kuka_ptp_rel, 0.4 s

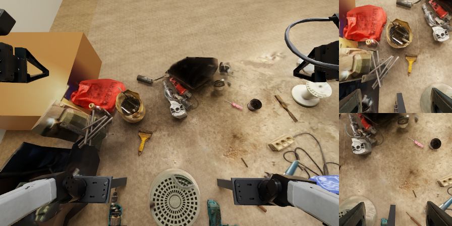R joints -6 75 88 -79 -5 -9, 276 -325 758, 42 4 -91, 6 -100 -1, 60. L joints 10 74 88 -79 6 11, 273 338 762, 44 -4 -90, -5 -100 2, 69. Camera 55 -1 1045, 37 2 -93, 1 -100 -1

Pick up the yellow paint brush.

R: PTP_REL {A1 18.31, A2 -2.52, A3 -19.35, A4 20.35, A5 10.31, A6 11.07}
R: GRIP(59.7)
L: PTP_REL {A1 -9.31, A2 -5.16, A3 -22.18, A4 14.50, A5 -3.60, A6 -6.38}
L: GRIP(68.3)
